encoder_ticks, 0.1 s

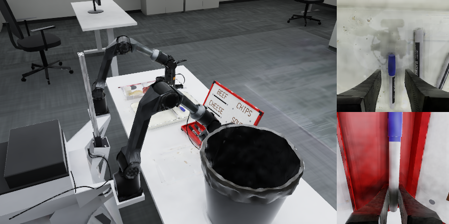R joints 1 112 -62 6 18 -101, 427 -274 30, 42 1 -91, 90 13 42, 13. L joints -11 114 -79 -2 59 -109, 368 210 59, -2 0 -100, 100 7 -2, 35. Camera -132 -993 840, 32 77 -55, 92 -38 -1
2058,3325,1346,2117,2256,896,13,1928,3340,1151,2027,2719,804,35

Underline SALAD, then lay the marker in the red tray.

2052,3328,1345,2132,2259,877,28,1928,3340,1151,2027,2719,803,36
